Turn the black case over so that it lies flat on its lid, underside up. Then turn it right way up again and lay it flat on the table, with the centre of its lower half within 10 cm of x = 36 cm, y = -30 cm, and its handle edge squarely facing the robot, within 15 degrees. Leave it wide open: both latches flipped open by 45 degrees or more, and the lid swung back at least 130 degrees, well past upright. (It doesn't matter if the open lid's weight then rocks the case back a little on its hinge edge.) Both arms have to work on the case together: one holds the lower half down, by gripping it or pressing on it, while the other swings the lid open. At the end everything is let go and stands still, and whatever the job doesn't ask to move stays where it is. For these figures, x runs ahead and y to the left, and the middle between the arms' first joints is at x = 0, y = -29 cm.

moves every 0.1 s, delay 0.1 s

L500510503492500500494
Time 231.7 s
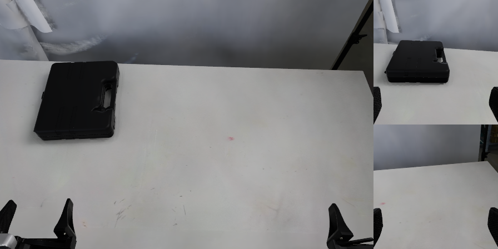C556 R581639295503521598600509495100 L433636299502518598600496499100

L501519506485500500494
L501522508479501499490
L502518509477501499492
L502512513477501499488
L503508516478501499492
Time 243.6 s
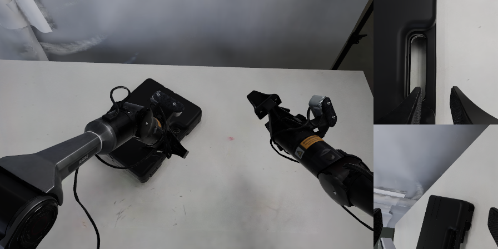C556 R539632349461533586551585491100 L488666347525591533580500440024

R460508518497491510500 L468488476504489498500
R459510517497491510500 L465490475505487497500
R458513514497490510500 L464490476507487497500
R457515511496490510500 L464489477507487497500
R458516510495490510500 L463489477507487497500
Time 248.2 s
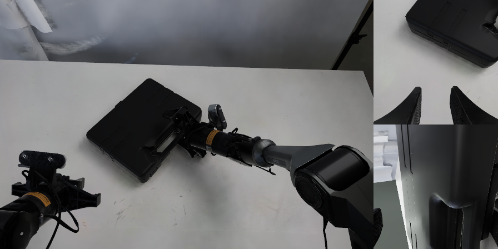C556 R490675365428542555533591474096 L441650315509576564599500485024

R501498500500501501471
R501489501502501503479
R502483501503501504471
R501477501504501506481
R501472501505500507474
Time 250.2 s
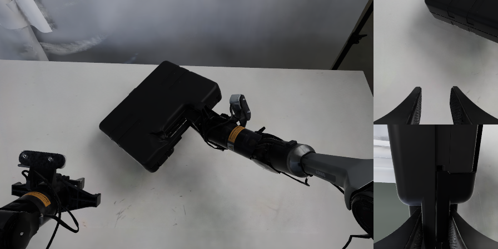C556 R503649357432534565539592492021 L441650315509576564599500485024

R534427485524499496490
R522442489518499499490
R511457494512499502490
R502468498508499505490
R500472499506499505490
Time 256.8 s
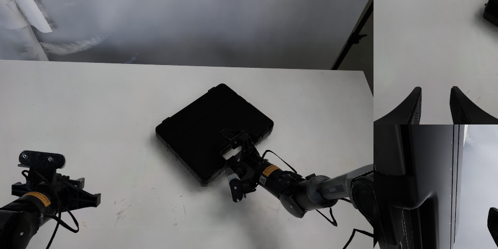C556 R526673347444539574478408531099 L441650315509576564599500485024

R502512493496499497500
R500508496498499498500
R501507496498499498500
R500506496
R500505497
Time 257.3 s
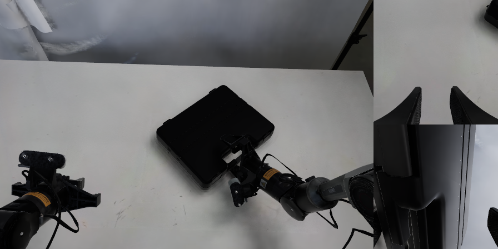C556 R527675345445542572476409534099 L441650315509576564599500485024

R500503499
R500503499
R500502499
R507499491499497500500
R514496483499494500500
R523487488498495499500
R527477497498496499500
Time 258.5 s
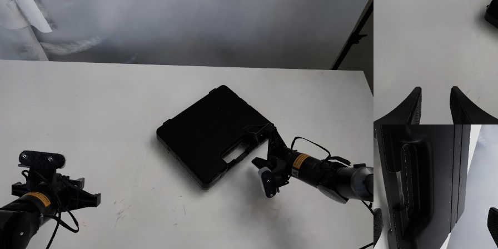C556 R542666347442549565469413538099 L441650315509576564599500485024

R518476534
R516479539
R514483538
R508495529
R503504522
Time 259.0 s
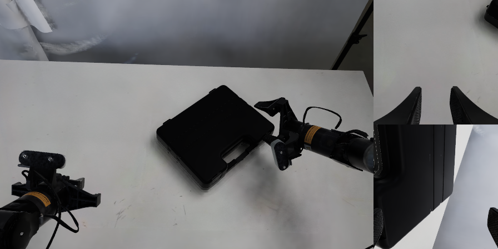C556 R549660360442549565468413538099 L441650315509576564599500485024

R502509512
R504509506
R508511499
R511517494
R514522490498503500500
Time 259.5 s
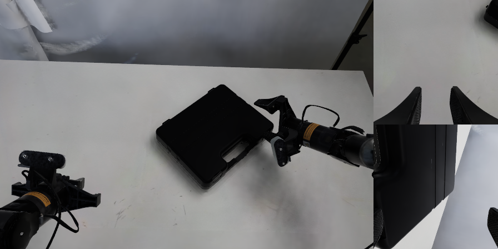C556 R549662363441547566469412535099 L441650315509576564599500485024

R514526489497503499500
R513524490496503499500
R513526490495503498500
R514527488494503497500
R514527488493503497500
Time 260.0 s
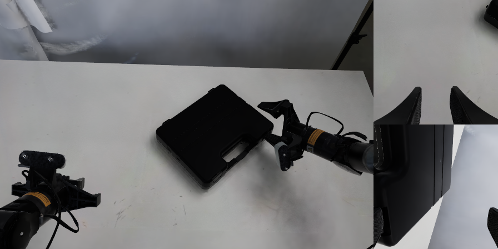C556 R551662361439541568472409530099 L441650315509576564599500485024

R515526488493503497500
R515525489492503496500
R513524489493503496500
R510517491495502497500
R508508492
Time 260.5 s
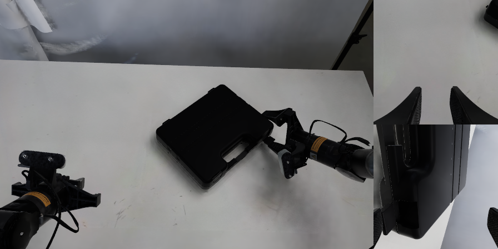C556 R554668358442547567470411536099 L441650315509576564599500485024

R508505493
R507502495
R504497499
R503495501
R502494502
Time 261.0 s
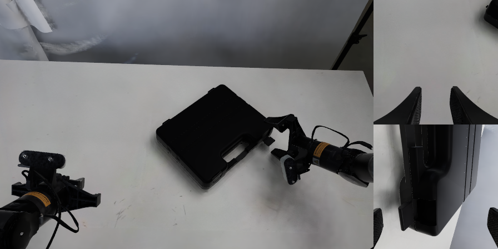C556 R556671355443550565469413539099 L441650315509576564599500485024

R502494502
R501494502
R501494502
R500494501
R500495501
R500497501
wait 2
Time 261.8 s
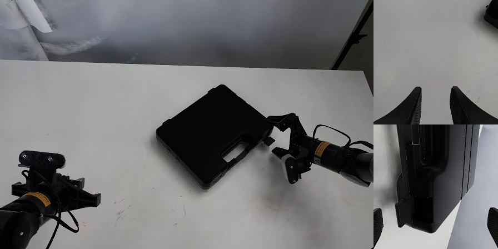C556 R557670355443549566469413538099 L441650315509576564599500485024

hold
R488494493
R476488485
R467485480500499501500
R474490485
R475491485
R472490483
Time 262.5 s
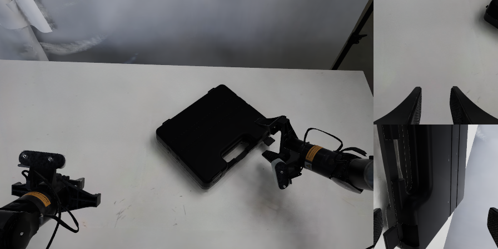C556 R548665350441548565470412538099 L441650315509576564599500485024

R467487479
R475490485
R475493486500499498500
R471494485
R464493481
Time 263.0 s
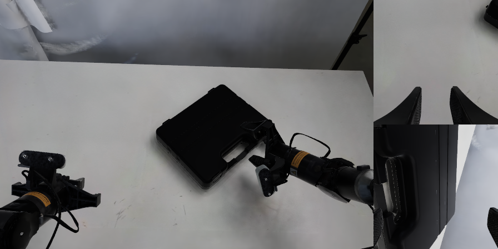C556 R536660344441548565470412537099 L441650315509576564599500485024

R473495486
R473497487
R470498486
R463498483
R472498488
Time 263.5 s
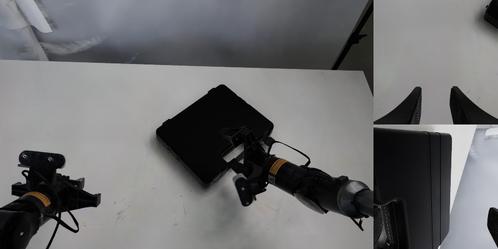C556 R523658337441549565469413537099 L441650315509576564599500485024

R479505496
R482510502
R488515502
R494517499
R501516495
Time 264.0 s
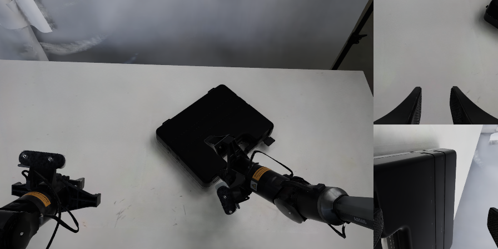C556 R516661335443550565468413538099 L441650315509576564599500485024

R505519490
R507520488
R508523488
R508524489497499497500
R509526488496500496500
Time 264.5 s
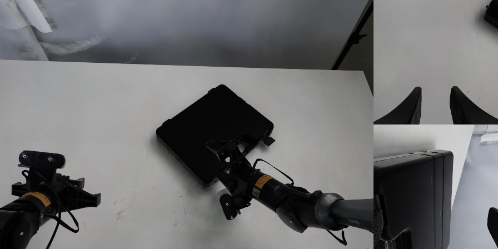C556 R517662333440543567472410533099 L441650315509576564599500485024

R510528486495500494500
R511528485494499494500
R511528485493499493500
R511528485493499493500
R512527485492500493500
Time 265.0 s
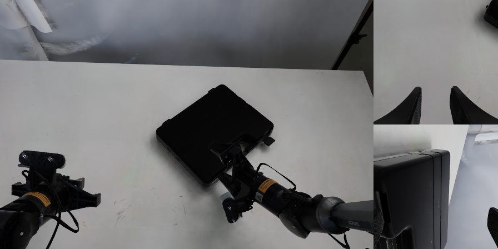C556 R518662332439540569474408530099 L441650315509576564599500485024

R512527485493499493500
R513526484492499493500
R512524485493499493500
R510522486493499493500
R507517490495499494500
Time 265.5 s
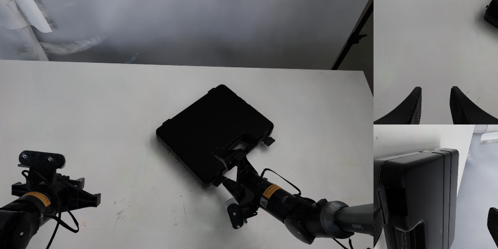C556 R521665329441543568472410533099 L441650315509576564599500485024

R504513492496499495500
R502507496498499497500
R500504498
R500503498
R500503498
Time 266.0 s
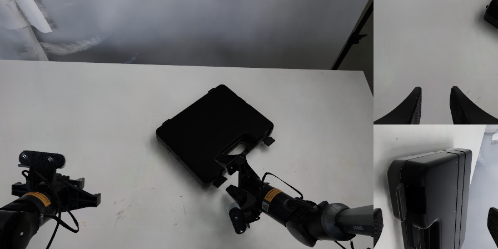C556 R522669327442548566469412537099 L441650315509576564599500485024

R499502498
R499502499
hold
hold
hold
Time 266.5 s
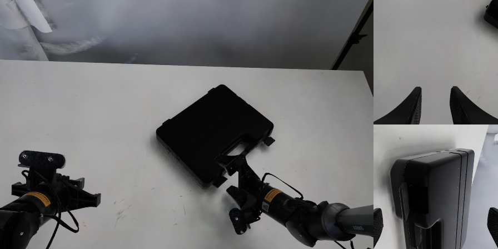C556 R523669327442549565468413537099 L441650315509576564599500485024

R498490499
R497480498500498500500
R495474501
R493472505
R488479512
R485486517
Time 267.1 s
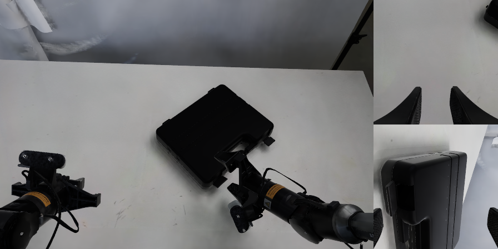C556 R522663327442550564466414537099 L441650315509576564599500485024

R486498515
R489508512
R493516507
R495515506
R496511506502501503500
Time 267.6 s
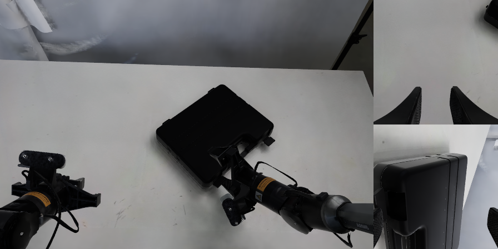C556 R518666330442552563465414538099 L441650315509576564599500485024

R498509504502502503500
R501508501
R504510497
R507510494
R508510492
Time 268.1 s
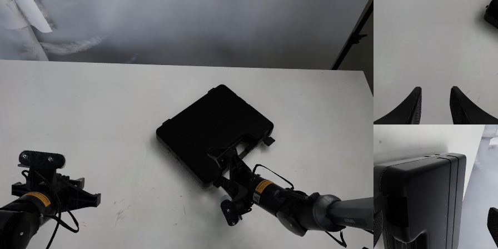C556 R518667331441547565468412535099 L441650315509576564599500485024

R508510492
R508508492
R509507492
R510506491498501498500
R510505492
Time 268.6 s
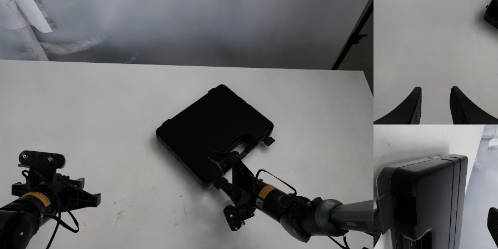C556 R519668328440547565468412534099 L441650315509576564599500485024

R508505494
R506504497
R504501500
R503499502
R503499502
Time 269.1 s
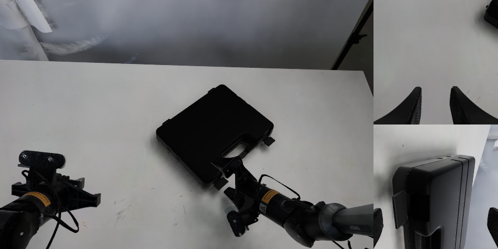C556 R521670326441549564466413536099 L441650315509576564599500485024

R503499502
R502499502
R501498501
R501498501
hold
hold
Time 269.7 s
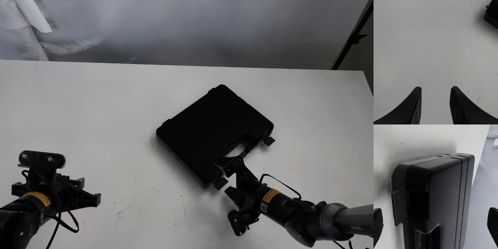C556 R521669326441549564466413536099 L441650315509576564599500485024

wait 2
R509497511500500502500
R519493522502501502500
R517493521
R512498523503498503500
R511504526504498504500
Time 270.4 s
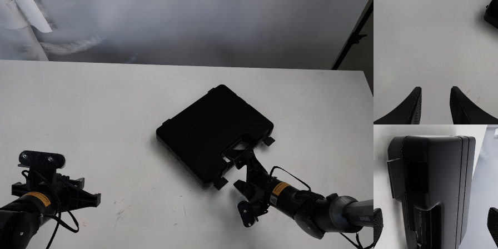C556 R528669331443549566468413537099 L441650315509576564599500485024

R507513528504498504500
R501518526504498504500
R491513522503498503500
R485506520503497502500
R482501519502497501500
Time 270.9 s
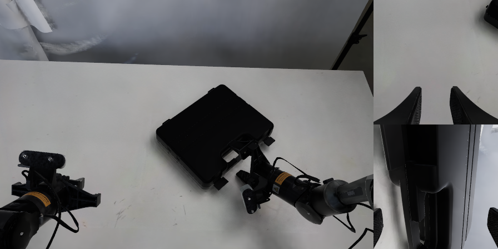C556 R531675341442545568472411535099 L441650315509576564599500485024

R481500518
R485501510501498501483
R490501505501499502483
R494496502502499503471
R494488503504499504479
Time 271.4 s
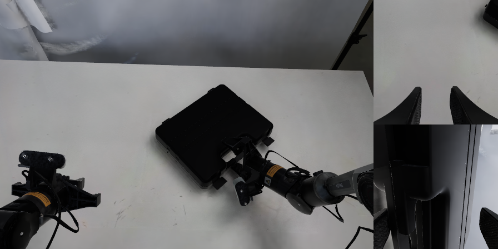C556 R528676345441544567471410534078 L441650315509576564599500485024

R494482503506499505471
R494477503507499506480
R494473503508499507474
R494469504509499508483
R494471504509499507463
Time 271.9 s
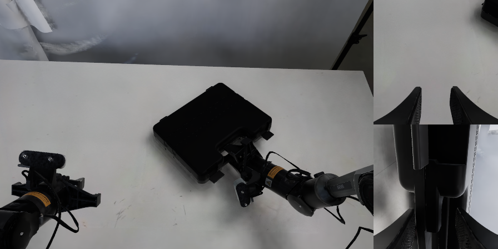C556 R527674344440542568473409532033 L441650315509576564599500485024

R495473504508499507470
R495476504507499506478
R495475505507499506477
R493453504507505509477
R492430502507510512490
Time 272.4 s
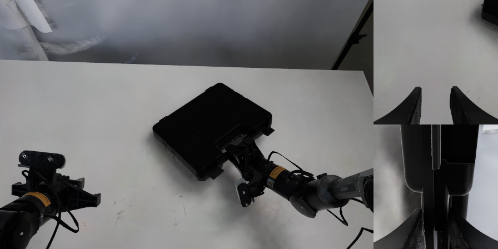C556 R528671344440540569474408531023 L441650315509576564599500485024

R491418500506515516490
R492418499504517518480
R492426498504518519480
R491428498505517520480
R491432496505517521490
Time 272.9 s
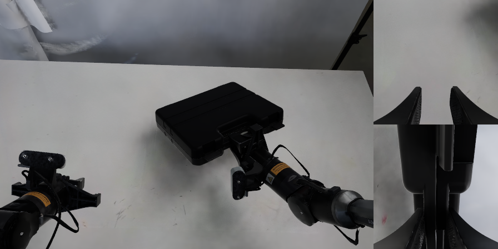C556 R526651341451535580494407537020 L441650315509576564599500485024

R491435496505517521490
R490436496506518522490
R490435497507518522490
R493443501509513517490
R497451506511508511490
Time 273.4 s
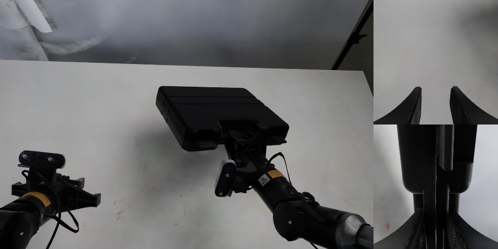C556 R523640336464532587523412542020 L441650315509576564599500485024

R499458509512505506490
R498461509512503504490
R498461509512502504490
R497461509513501504490
R498466507511501504490
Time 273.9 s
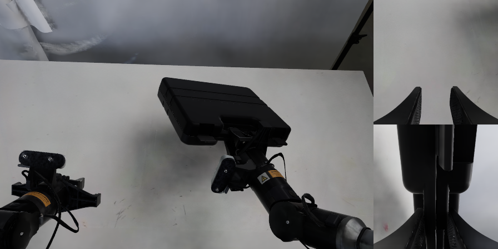C556 R523636336467530590529413539020 L441650315509576564599500485024

R499476505508501502490
R499488502504500501490
R499498500
R499503499
R499503499
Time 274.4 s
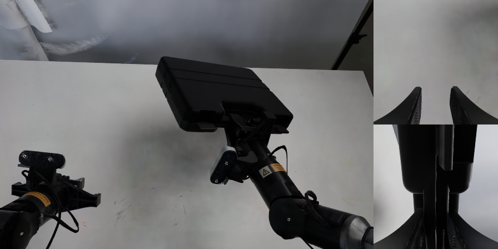C556 R523628338468520592532410531020 L441650315509576564599500485024

R500503499
R500503499
R500503499
R500503499
R500503499
R500503500
R500503500
R500503500
R500502500
R500502500
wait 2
R500501500494504517490
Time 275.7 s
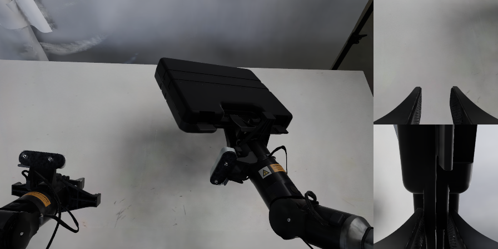C556 R522628338467521592531410531020 L441650315509576564599500485024

R500501500487507535490
R500500500482510548490
R501500500480511553490
R501501500480511554490
R501501500480511556490
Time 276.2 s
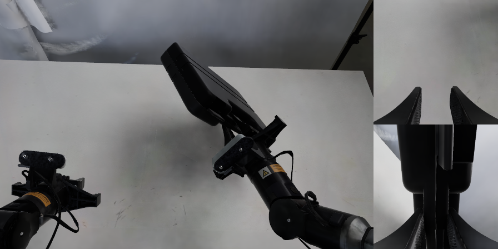C556 R522628338467520592573443538020 L441650315509576564599500485024

R501501500479511556490
R500500501480511555490
R500500501480510555490
R500499501480510555490
R499500501480510555490
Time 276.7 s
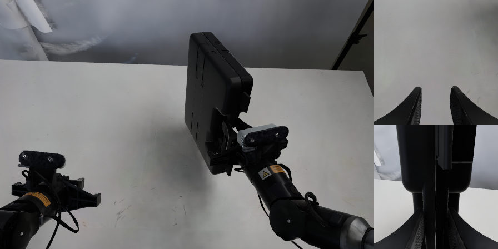C556 R522628338468521592594521528020 L441650315509576564599500485024

R500500500480511555490
R501500501480511555490
R501500501480511555490
R503511496484513542490
R504521492488514529490
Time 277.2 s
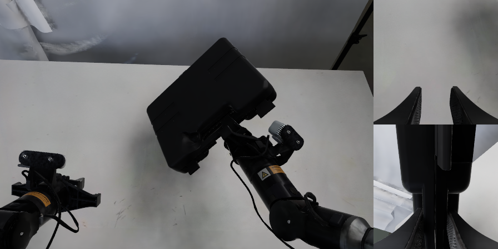C556 R522628338468521592555583500020 L441650315509576564599500485024

R506529488490515519490
R510533488490517516490
R511531488491517514490 L496502514504502504493
R511529489492517513490 L492504529508504509493
R510521492494513510490 L492504530509504509500
